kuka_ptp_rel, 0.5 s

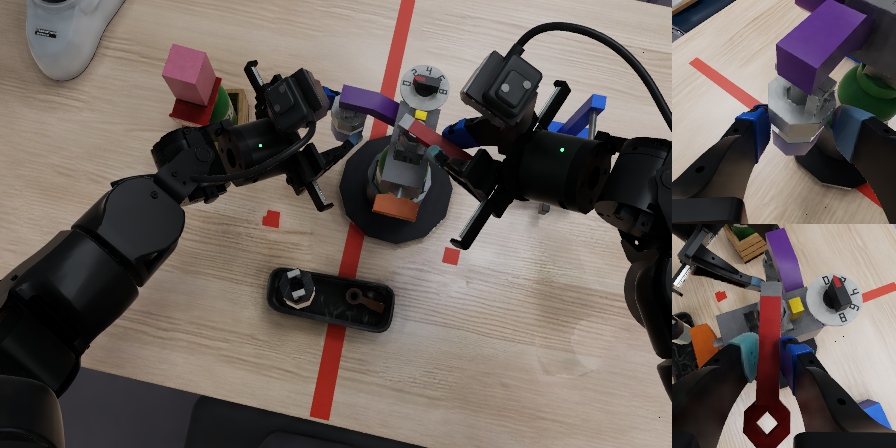R joints 42 41 -46 86 53 43 -37, 334 -48 217, 26 64 -72, 92 -39 -3, 14. L joints -32 -24 45 61 -21 -29 -4, 374 49 131, 55 -68 -49, -78 -63 0, 36. Camera 128 11 821, 19 4 -98, 19 -98 0

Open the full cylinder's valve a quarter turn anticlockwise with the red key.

R: PTP_REL {A1 -6.60, A2 2.44, A3 0.57, A4 12.18, A5 -1.07, A6 -20.21, A7 -1.74}
R: GRIP(0.0)
L: PTP_REL {A1 -0.54, A2 -0.61, A3 2.04, A4 0.22, A5 -1.67, A6 1.33, A7 -0.34}
L: GRIP(0.0)
